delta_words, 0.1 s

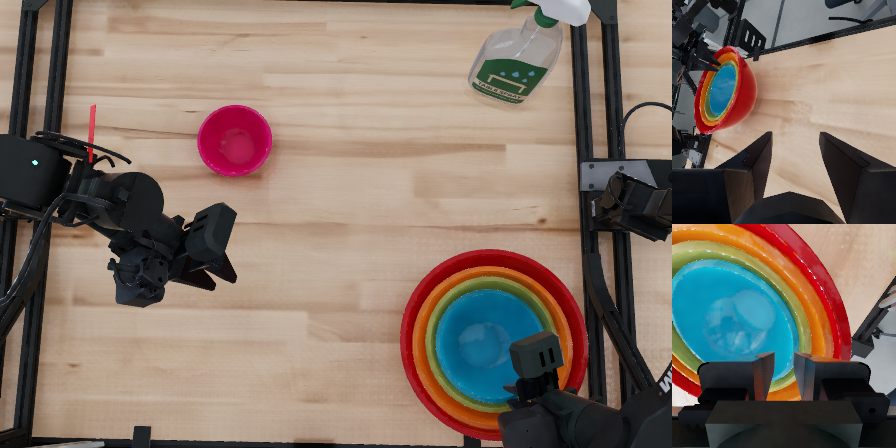R 243 816 -84, -35 93 15, 24 24 -94, 17. L -142 733 65, 63 64 -43, -76 62 -19, 36. Camera 929, 1 98 18, 100 -1 0

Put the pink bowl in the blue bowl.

R left 17 up 31 away 20 tipaway 0 open 2 L left 48 up 18 away 19 tipleft 1 close 1
